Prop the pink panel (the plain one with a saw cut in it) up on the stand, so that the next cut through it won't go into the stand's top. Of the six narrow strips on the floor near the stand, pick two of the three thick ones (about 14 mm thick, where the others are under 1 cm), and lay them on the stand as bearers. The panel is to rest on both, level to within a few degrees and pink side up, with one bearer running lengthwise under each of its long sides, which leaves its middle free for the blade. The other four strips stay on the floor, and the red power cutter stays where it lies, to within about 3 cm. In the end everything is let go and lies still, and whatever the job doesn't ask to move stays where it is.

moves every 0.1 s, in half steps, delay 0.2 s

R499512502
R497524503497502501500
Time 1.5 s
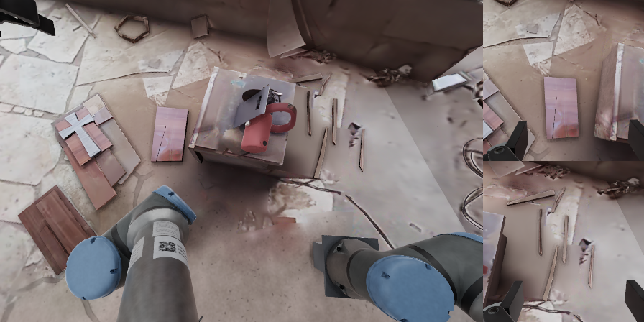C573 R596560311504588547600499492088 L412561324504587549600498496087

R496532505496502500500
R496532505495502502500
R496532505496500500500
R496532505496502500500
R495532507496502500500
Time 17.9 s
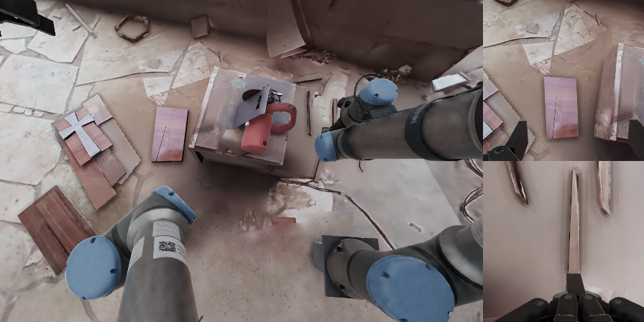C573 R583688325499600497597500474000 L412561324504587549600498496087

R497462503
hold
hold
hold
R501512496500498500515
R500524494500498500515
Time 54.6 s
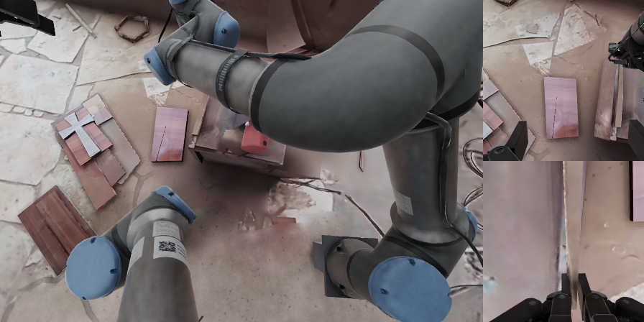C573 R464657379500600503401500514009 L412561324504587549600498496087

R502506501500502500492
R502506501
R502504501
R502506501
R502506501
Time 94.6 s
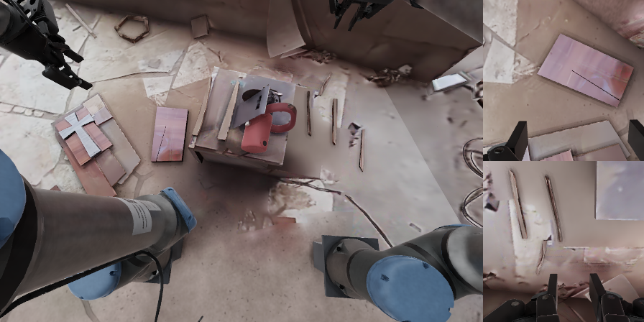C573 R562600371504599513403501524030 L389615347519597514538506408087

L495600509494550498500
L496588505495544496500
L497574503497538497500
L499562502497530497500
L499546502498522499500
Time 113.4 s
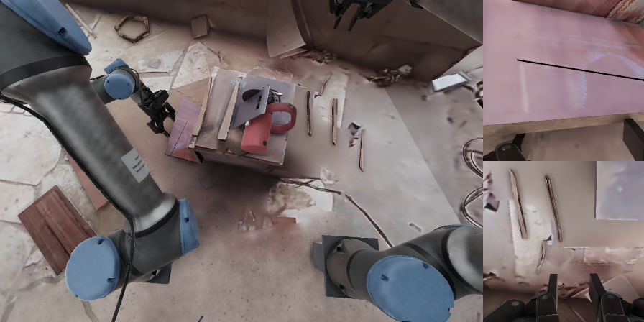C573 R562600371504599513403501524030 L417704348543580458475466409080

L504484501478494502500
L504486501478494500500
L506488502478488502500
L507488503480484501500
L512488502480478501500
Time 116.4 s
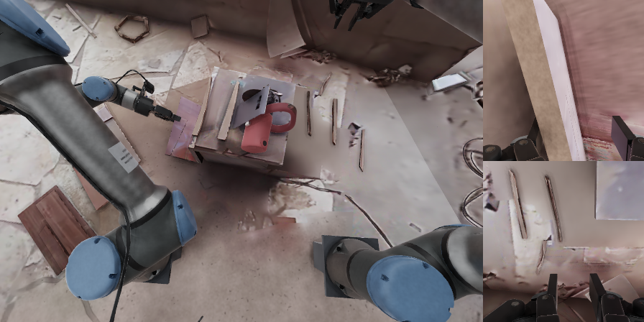C573 R562600371504599513403501524030 L427692354585549481543415470061

L493500506493496502494
L496502505491496501493
L496502505493494502493
L497502503493496502494
L497502503493494502493
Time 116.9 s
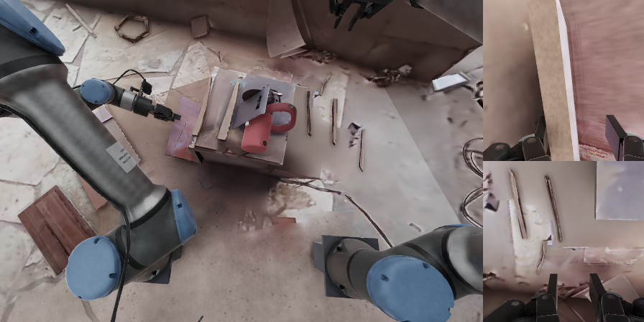C573 R562600371504599513403501524030 L426692356585550485546414478050

L494502504491496501493
L497502503491496501494
L497502503493496502493
L497502501492496503494
L497504503493496502493
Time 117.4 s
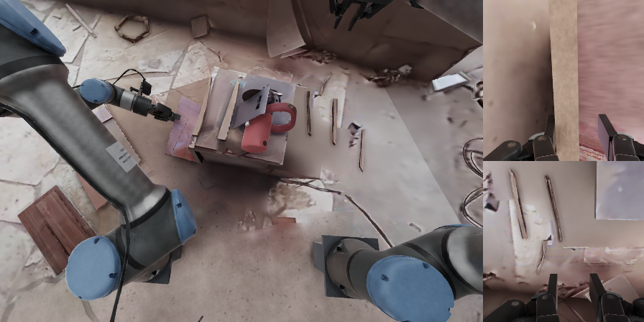C573 R562600371504599513403501524030 L426693356586549485547413485040

L497502501495498502500
hold
hold
hold
hold
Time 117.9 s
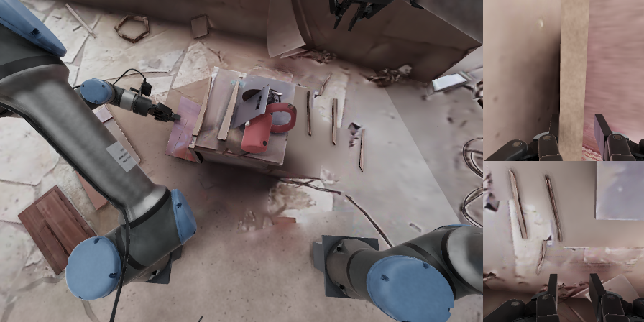C573 R562600371504599513403501524030 L425693356585550485549413490033

L497496501
L495496502
L493494502
L490496503
L493496502
L495498502
hold
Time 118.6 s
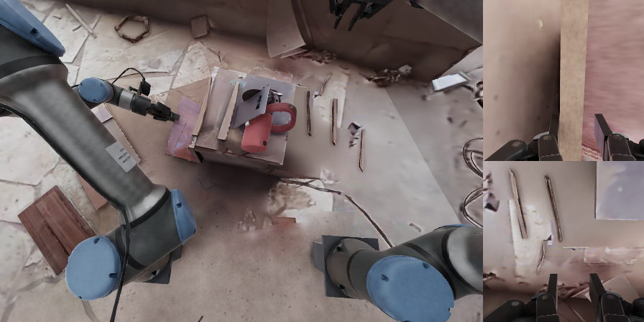C573 R562600371504599513403501524030 L424693357585550485549413490033

hold
L498500499500500500466
L500500500500500500466
L500500500500500500468
L500500500500500500480
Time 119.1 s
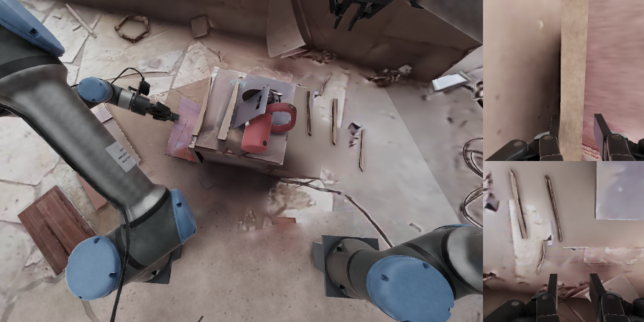C573 R562600371504599513403501524030 L424692357585550485549413490026

L500500500501498498480
L500500500501500498480
hold
hold
hold
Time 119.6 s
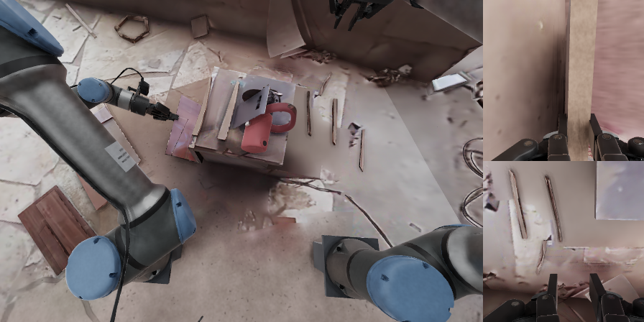C573 R562600371504599513403501524030 L424692357585550485549413489020

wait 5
L488482504
L476466506499500497490
L467450508498500495490
L466448510
L473434515498500489490
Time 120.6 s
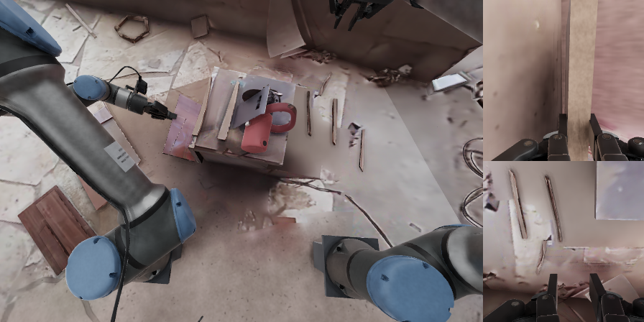C573 R562600371504599513403501524030 L422689357586548484547412490020

L478422517498500482490
L489408524496500473490
L496406522494502472490
L501402524493502469490
L504402523495502470490
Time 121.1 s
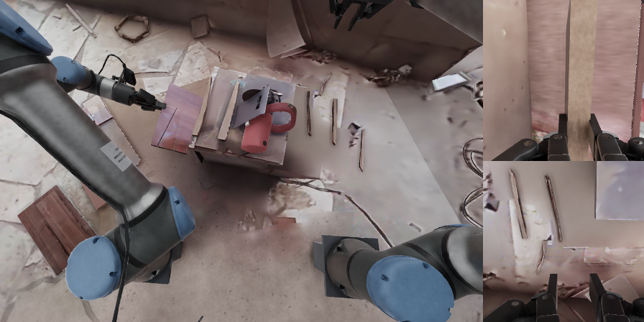C573 R562600371504599513403501524030 L417672360592535483535406493020

L503402525495502470490
L501402524495502470490
L501402524493502469490
L504402523493502469490
L502440516495502481490
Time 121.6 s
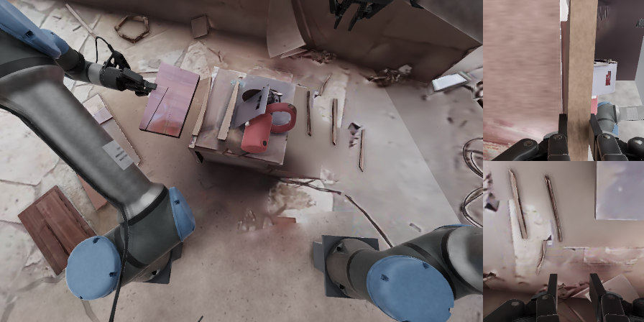C573 R562600371504599513403501524030 L418650366597511480511401498020

L500476506498500493490
hold
hold
L499496502
L500496500
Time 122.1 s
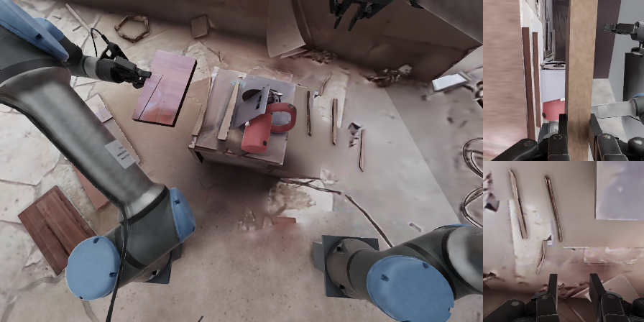C573 R562600371504599513403501524030 L418640368598500479500400501020

hold
hold
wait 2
L548518499
L656554486496502499490
L751584462494504498490
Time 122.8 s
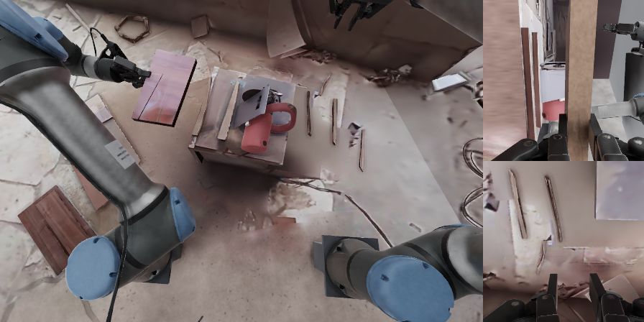C573 R562600371504599513403501524030 L419640368598500480500400500020

L732574449494506500490
L620538467
L531508491
hold
hold
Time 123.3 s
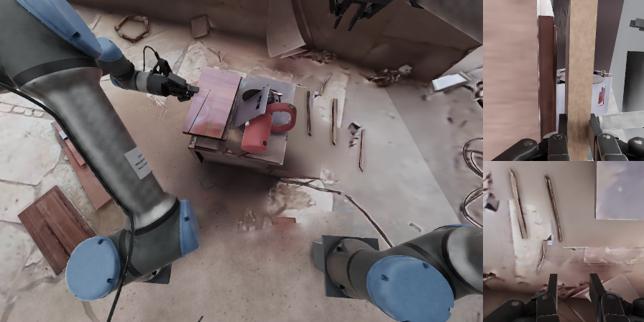C573 R562600371504599513403501524030 L457653361597499477500400503020

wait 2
L503504499
L503506499
L503508499
L505510498
L505510498
L505508498
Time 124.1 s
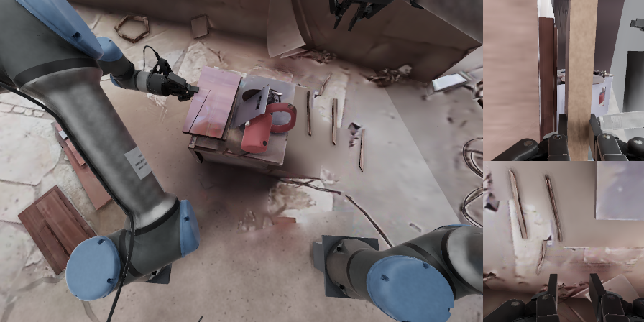C573 R562600371504599513403501524030 L457653362597499477500400503020

L503508499
L503508497
L503510497
L505508498
L504508500
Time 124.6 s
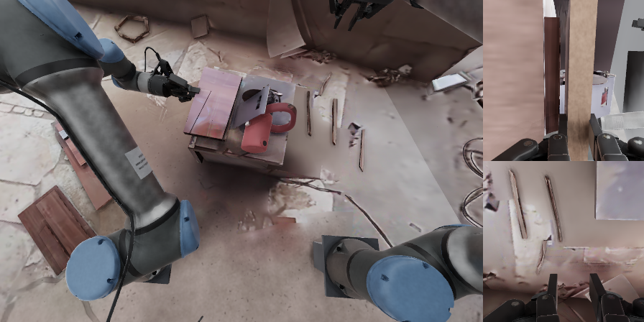C573 R562600371504599513403501524030 L457654361597499477500400503020

L504508500
L505508498
L505508498
L503506497
L503506499
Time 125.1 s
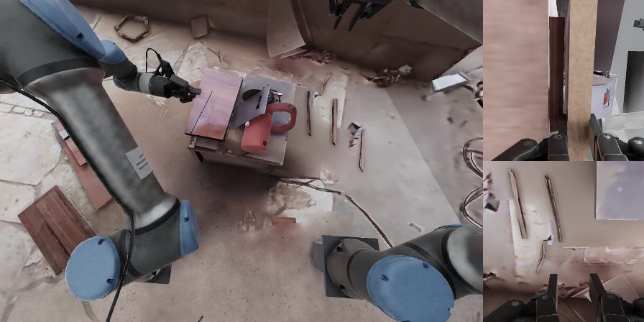C573 R562600371504599513403501524030 L458655361597499477500400503020

L503504499
L503504499
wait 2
L500502500500500500514
L500502500500500500511
L500502500500500500511
L500500500500500500505
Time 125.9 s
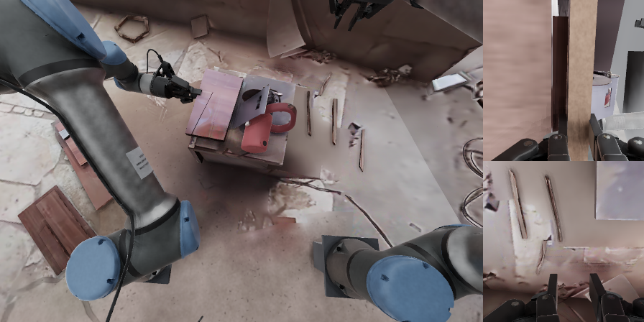C573 R562600371504599513403501524030 L458656361597499477500400503023

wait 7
L489500502
L477500504
L472500506
L472500506
L470498505
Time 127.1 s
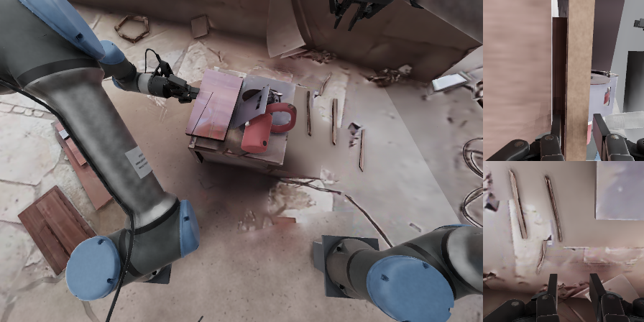C573 R562600371504599513403501524030 L456656362597499477500400503031

L466496506
L475498503
L477494504
L475490503
L469486507
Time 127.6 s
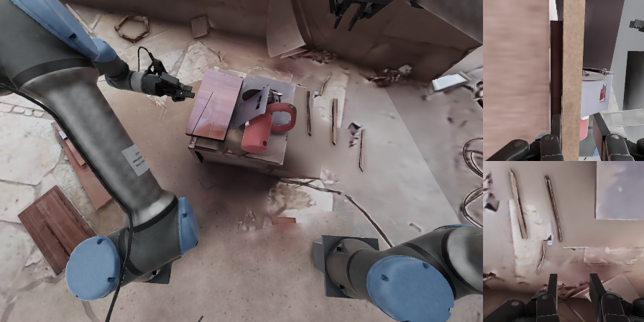C573 R562600371504599513403501524030 L450655363597499477500400503031

L470486505
L470486505
L474488505
L453468512500500500516
L430448516500500500516
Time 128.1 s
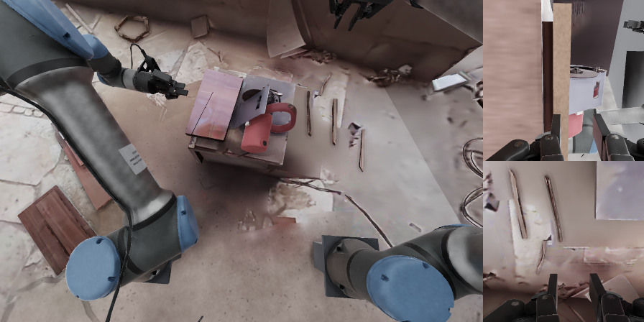C573 R562600371504599513403501524030 L444652364597499477500400503031

L410432516500500500528
L412430517500500500516
L444454511500500500512
L476480506
hold
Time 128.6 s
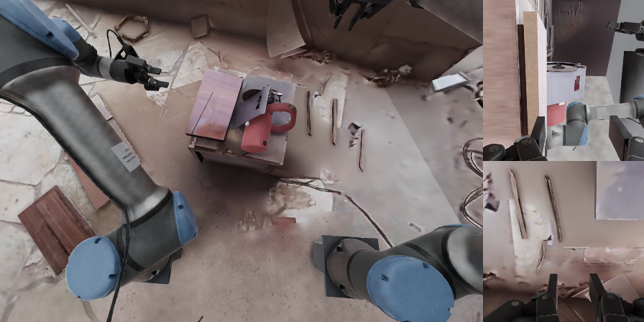C573 R562600371504599513403501524030 L428640367597499477500400504059

hold
hold
hold
hold
hold
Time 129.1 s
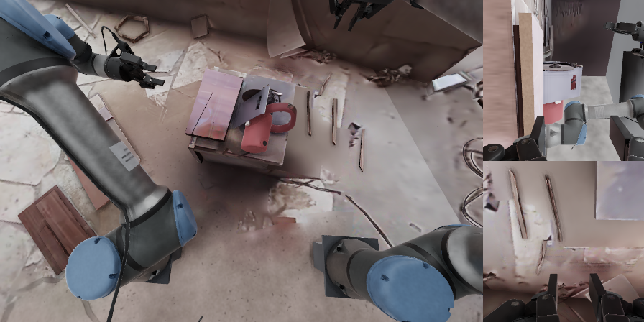C573 R562600371504599513403501524030 L427639368597499477499400504059

hold
hold
hold
hold
hold
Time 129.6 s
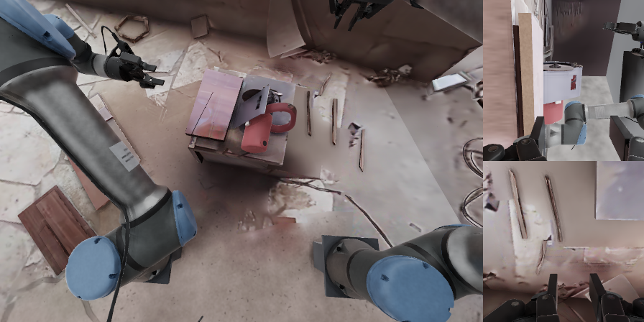C573 R562600371504599513403501524030 L426638368597499477500400504059

hold
hold
hold
hold
hold
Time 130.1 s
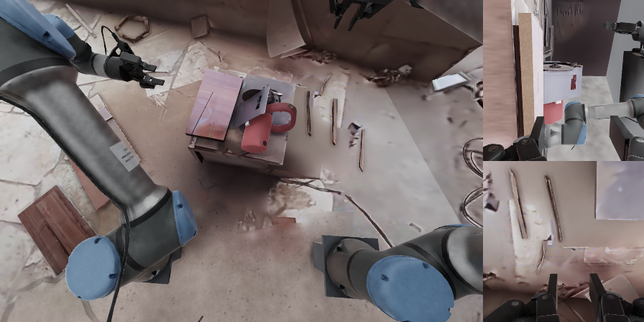C573 R562600371504599513403501524030 L426638368597499477500400504059

done
